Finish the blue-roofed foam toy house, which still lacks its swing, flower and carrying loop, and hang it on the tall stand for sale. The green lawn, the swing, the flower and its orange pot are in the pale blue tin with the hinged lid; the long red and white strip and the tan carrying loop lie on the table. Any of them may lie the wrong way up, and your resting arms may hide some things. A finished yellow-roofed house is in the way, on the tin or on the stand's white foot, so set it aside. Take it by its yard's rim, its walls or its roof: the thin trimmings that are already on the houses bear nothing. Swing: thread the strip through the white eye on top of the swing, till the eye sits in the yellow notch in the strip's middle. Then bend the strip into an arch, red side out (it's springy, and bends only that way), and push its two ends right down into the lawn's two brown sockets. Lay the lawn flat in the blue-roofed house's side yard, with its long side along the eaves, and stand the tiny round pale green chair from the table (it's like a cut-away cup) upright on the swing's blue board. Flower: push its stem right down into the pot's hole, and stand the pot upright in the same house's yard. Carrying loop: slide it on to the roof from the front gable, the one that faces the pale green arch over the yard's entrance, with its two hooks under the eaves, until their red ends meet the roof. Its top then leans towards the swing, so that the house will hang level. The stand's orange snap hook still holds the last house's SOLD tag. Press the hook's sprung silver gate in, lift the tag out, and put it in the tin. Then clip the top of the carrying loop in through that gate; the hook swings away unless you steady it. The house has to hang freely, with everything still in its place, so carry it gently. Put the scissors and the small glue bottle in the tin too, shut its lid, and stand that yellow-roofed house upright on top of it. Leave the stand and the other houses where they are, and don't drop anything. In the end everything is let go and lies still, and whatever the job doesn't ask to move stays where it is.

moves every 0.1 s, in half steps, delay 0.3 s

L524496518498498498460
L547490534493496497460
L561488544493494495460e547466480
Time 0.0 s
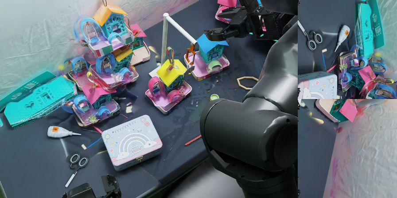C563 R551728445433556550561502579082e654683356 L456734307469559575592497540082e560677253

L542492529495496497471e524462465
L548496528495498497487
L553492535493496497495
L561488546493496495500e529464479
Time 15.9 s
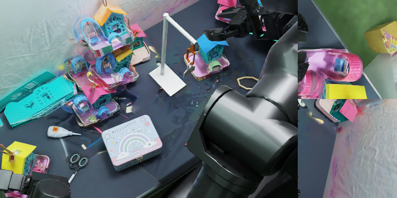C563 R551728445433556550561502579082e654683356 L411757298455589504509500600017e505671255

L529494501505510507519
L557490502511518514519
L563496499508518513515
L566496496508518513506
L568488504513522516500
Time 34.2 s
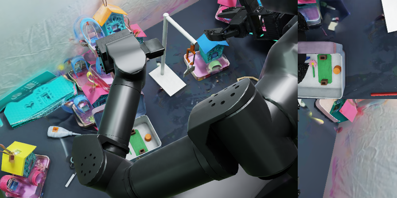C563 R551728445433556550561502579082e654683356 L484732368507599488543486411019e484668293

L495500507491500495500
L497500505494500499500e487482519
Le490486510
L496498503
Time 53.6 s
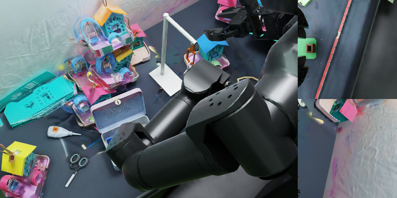C563 R551728445433556550561502579082e654683356 L548757367505600497435502424029e495678301

L493498497
L493498497
L493498497
L493498497
L495498497
hold
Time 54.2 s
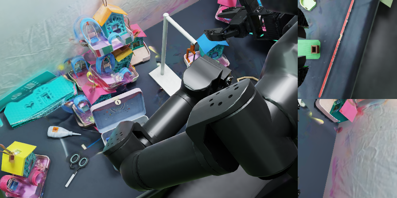C563 R551728445433556550561502579082e654683356 L547754368505600498435502424029e494677301

hold
hold
R506506479499490496460 L472492491498506502500
R515512457501480492460 L444486481500510502500
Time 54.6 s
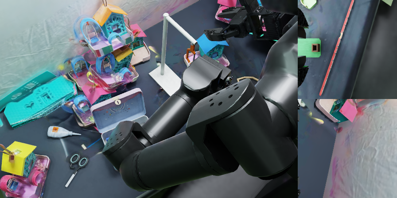C563 R551728445433556550561502579082e654683357 L547753368505600497435501424029e493676301

R519514444500476488460e569466537 L426482481502512502500
R512508463499486492470e553476537 L458488491502506500500
R512508465501484492486 L460486493502506500500
R514512453500478490494 L451484486504510499500
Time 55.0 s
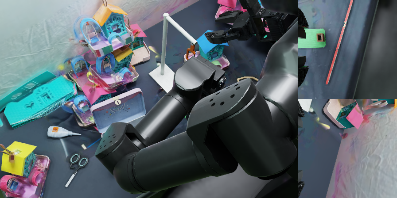C563 R553729440431558544554500584059e659680358 L540752364504600496432500427029e489673299

R519514444500476490500 L430482484504512501500
R512508463499486494500 L460488493502508500500
R512508463499486492500 L460488493502506500500
R514510453500480490500 L449486487504510497500
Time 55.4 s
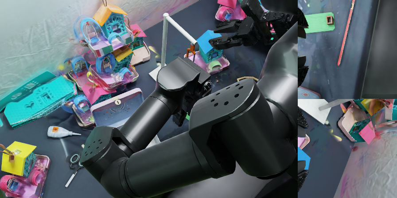C563 R556731431430563535542497591037e668675365 L529749361503600497427499431029e483667294

R519514444500474490500e536468534 L430482482504510499500
R510510464499484494500e523478524 L456488492502506500500
R510510464499484492500 L458494491502506500500
R515512449498478490500 L449496485502510500500
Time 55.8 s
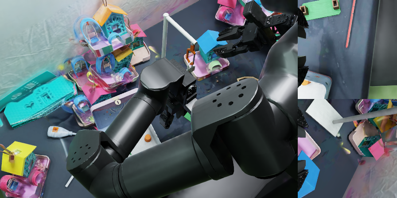C563 R558733423430567526530494595037e674671368 L519746358502600497423500436029e479661289

R520516442500476488500 L427496480502510502500
R520520442500476490500 L430500482502512500500
R518522440498476490500 L429506480502512500500
R520526440498476488500 L429508480502510502500
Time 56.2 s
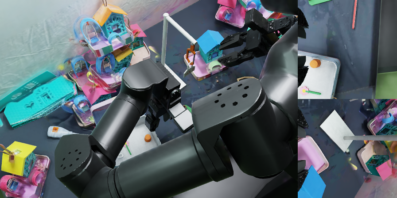C563 R561736415432571516516493598037e678666374 L508745354501600498419500441029e475655285

R512516463499484492500 L457504489502506500500
R510518464499484494500 L457504489502506500500
R513526459501480492500 L447508485504510499500e500494488
R519534444500476488500 L427510478502510502500e500494486
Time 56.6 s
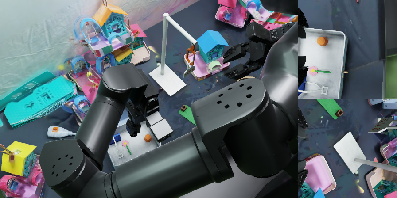C563 R565740404435576505500493600037e681662381 L495745350500600498415499448029e473649281

R510520466499486492500 L459508487500506498500
R510522464499486494500 L461506487500506498500
R515530457501480492500 L449508485502510498500
R521538444498474488500 L429508480502512502500
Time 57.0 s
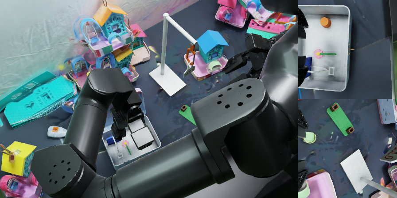C563 R567745396440580497486494599037e681661387 L484747346499600499411499454029e473647279

R512522465499484492500 L457504487502506500500
R512524465501484492500 L487500496
R516532454500480490500 L504502501
R519534448498478490500 L504502501
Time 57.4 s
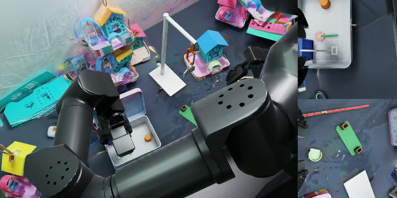C563 R570750387446583489473495596037e680662392 L473748343499600500408499460029e472646278

R513522467499486494500 L504502501
R510518476501488494500 L504500501
R510518476501488494500 L506500501
R510516474499488494500 L504500501
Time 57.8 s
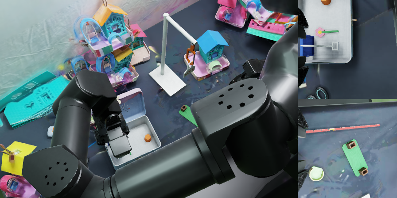C563 R573755379452586482461497592037e677663395 L472748343499600500408499460029e472645278

R509514480499490496500 L504500501
R505512485502492498500
R506510487502494498500
R504508489499496496500
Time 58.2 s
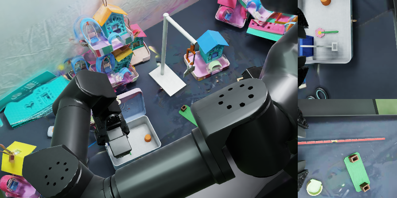C563 R575758374457588479454499589037e675665397 L472748343499600500408500460029e472645278

R503508491
R501506494500496498500
R505508491
R503506493502496498500
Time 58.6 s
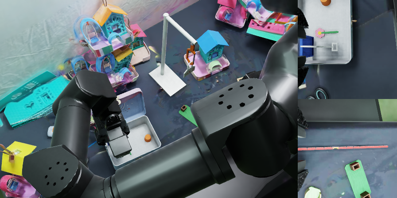C563 R576760372459589477451500587037e674666398 L472748343500600500408500460029e472645278

R503504495
hold
hold
hold
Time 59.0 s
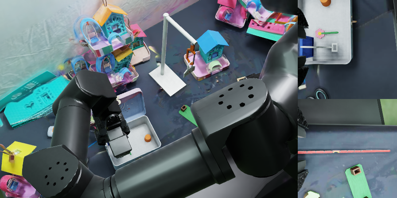C563 R576761370461589477449500586037e673667398 L473748343500600500408500460029e472645278

R497518494 L500508500500500500484
R494534491 L500516502500500500484
R494540489 L498522500500500500487
R494538491 L500524498500500500494
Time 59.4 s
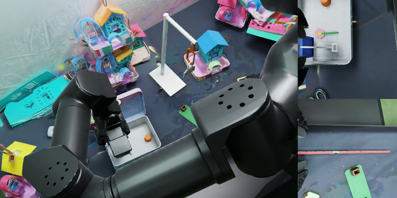C563 R576762370461589477448500586037e673668397 L473748343500600500408500460027e472645278

R497530494 L499526496
R500522498 L500526498
R500512502 L498524498
R500506500 L498524498
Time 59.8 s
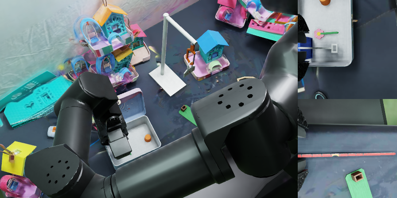C563 R575769368461589476448500586037e671671395 L473752343500600501408501460014e472647279

R500502498 L499524496
R499500496 L499520496
R501500496 L499514496
R503498495 L498506498
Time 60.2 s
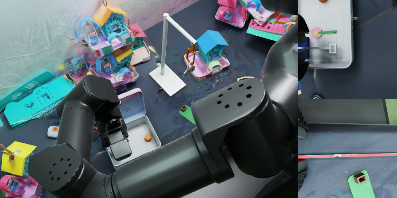C563 R575771368462589477448500586037e670671395 L473757344500600501408501460013e473649281

R505496493 L498504498
R505496491 L498502498498500500487
R506496491 L498502498498500500487
R506496491 L498502498500500500492
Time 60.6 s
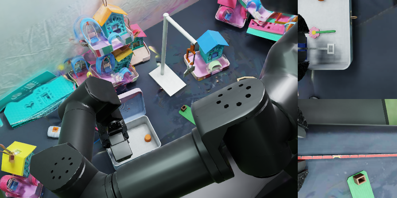C563 R575771368461589477448500586037e670671395 L473758343501600501408501460013e473649281

R506496491 L495502497
R505498495 L495500497
R506500497 L495500497
L497502496
